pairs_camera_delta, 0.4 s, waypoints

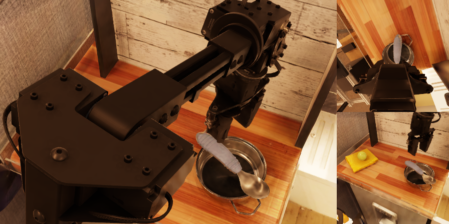R 77 14 584, -15 67 73, 74 -41 53, 36. Camera 605, 0 -57 -82

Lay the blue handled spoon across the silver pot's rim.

position x=-3 y=-6 z=-3 rotation rx=+0.6 ry=+0.4 rz=+0.0 grip=+1
